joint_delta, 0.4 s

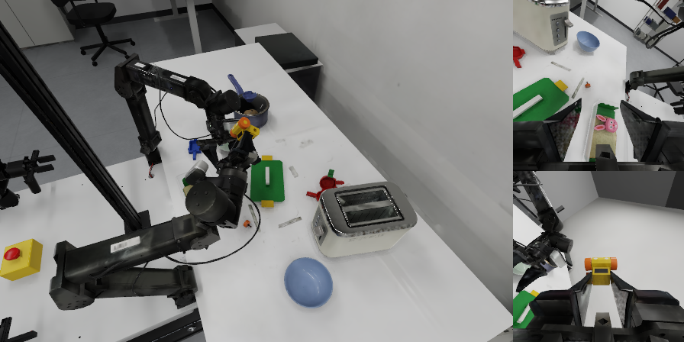R joints -3 51 52 25 -57 -37, 256 -174 400, 53 81 24, 33 -46 82, 29. L joints -42 94 86 -45 39 12, 239 -52 191, -8 -78 -62, -89 -22 39, 66. Camera 123 -568 798, 24 58 -78, 92 -39 0

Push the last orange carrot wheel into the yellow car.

R467499545444497501471 L426567526525364458502
